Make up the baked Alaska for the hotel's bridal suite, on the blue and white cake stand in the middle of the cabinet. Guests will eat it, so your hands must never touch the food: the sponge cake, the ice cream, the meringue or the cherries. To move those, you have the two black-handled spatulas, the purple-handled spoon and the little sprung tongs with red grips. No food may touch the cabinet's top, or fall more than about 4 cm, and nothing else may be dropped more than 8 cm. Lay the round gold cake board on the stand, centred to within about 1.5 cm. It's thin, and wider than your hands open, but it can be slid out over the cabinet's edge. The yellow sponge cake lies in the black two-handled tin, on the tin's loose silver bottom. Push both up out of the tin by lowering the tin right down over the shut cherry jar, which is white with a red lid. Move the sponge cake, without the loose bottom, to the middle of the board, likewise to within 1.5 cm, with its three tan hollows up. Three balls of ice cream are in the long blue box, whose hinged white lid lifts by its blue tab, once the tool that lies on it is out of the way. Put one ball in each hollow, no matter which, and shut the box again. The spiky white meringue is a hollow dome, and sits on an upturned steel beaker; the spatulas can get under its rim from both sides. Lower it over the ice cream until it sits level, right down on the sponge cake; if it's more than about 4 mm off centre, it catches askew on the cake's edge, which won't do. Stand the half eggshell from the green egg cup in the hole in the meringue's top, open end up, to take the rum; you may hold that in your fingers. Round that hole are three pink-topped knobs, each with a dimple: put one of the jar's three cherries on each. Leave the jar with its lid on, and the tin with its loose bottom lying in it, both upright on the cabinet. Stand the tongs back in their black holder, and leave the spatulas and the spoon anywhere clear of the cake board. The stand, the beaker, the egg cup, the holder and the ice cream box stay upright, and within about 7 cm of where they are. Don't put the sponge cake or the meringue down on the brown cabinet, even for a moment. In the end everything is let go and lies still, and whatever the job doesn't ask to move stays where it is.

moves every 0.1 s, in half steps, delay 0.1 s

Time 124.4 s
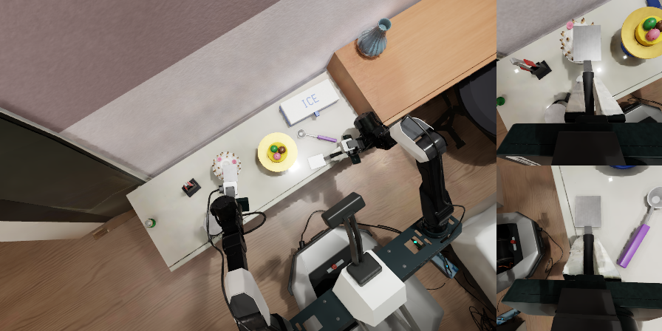C581 R580848314428565475470503595016 L484807278493577564599500510016

R480446483503508503490 L426504527
R479444472503506503490 L426504524500502500490
R471444463502508504490 L428506518502504501490
R464444455502510504490 L427510513
R460442448502510504490 L426514508499502502490
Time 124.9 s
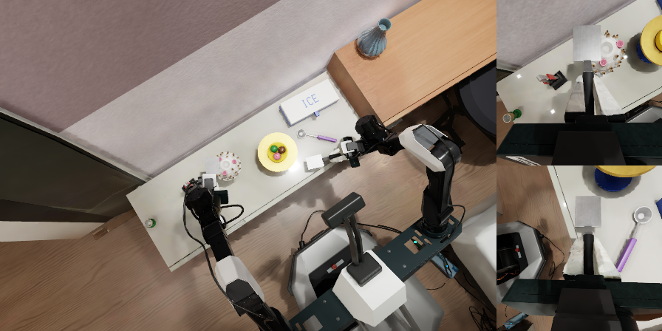C581 R576837310427566482478502597016 L468808284496576565600501506016

R474460466502506504490 L451508506
R465468464502506507490 L471532504
R453474459500514503490 L485554503501502498490
R442464444499514504490 L484570500
R437472451501514506490 L488578495
